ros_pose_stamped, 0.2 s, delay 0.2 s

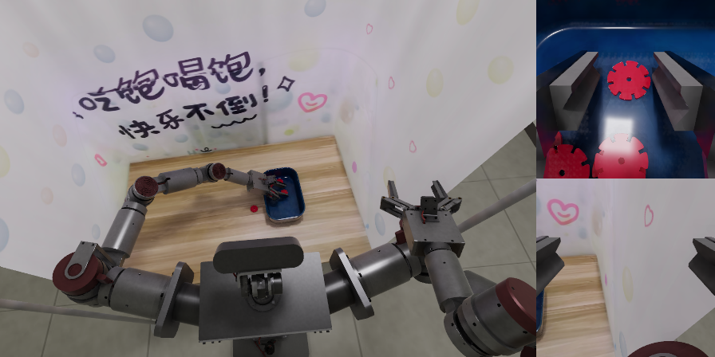R 144 -366 569, 88 -24 -42, -19 -97 17, 82. L 420 -118 22, 5 -72 -69, -100 -7 0, 38. Camera -141 -13 1171, 48 -3 -88, -9 -100 -1
right_pose: {position: {x: 0.1442, y: -0.3660, z: 0.5695}, orientation: {x: 0.841, y: -0.036, z: 0.526, w: 0.121}}
right_gripper: {position: 0.0822}
left_pose: {position: {x: 0.4199, y: -0.1184, z: 0.0224}, orientation: {x: 0.672, y: -0.628, z: 0.287, w: 0.268}}
left_gripper: {position: 0.0382}

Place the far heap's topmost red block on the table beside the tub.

right_pose: {position: {x: 0.1442, y: -0.3662, z: 0.5695}, orientation: {x: 0.841, y: -0.036, z: 0.526, w: 0.121}}
left_pose: {position: {x: 0.4191, y: -0.1181, z: 0.0191}, orientation: {x: 0.672, y: -0.627, z: 0.288, w: 0.267}}
left_gripper: {position: 0.0400}
